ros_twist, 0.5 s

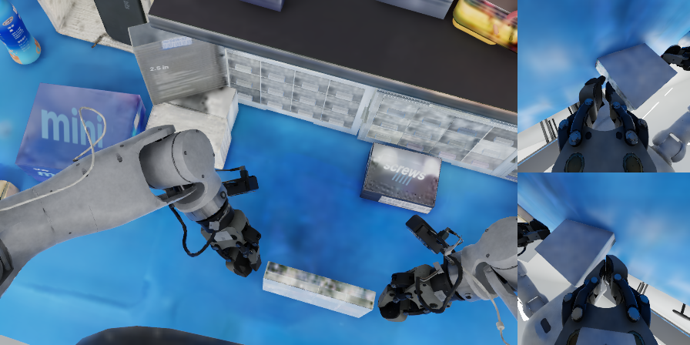R 346 -193 68, -30 60 -74, -26 -80 -55, 0. L 359 30 70, -35 -57 -74, 19 -82 54, 0. Camera 183 -21 1004, 34 8 -94, 24 -97 0

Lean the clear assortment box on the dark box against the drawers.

right_twist: {linear: {x: -0.005, y: 0.000, z: 0.001}, angular: {x: -0.02, y: -0.68, z: 0.01}}
right_gripper: {position: 0.000}
left_twist: {linear: {x: -0.004, y: -0.001, z: 0.000}, angular: {x: -0.05, y: -0.70, z: -0.01}}
left_gripper: {position: 0.000}
